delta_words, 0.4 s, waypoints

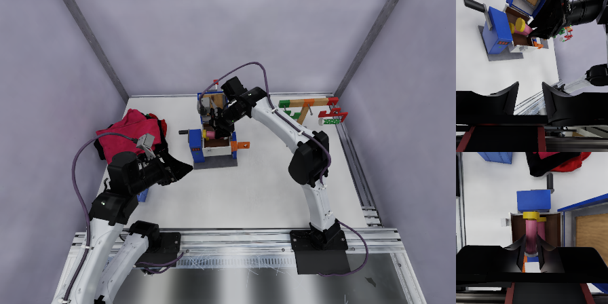R -57 679 489, -71 70 -1, -3 -2 100, 23. L -157 623 309, 58 40 71, 69 -70 -18, 54. Camera 860, -1 86 51, 100 2 0

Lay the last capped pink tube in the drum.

R right 1 down 2 near 6 tipnear 1 ccw 2 tipleft 2 close 23 L left 15 down 18 away 5 ccw 2 tipleft 6
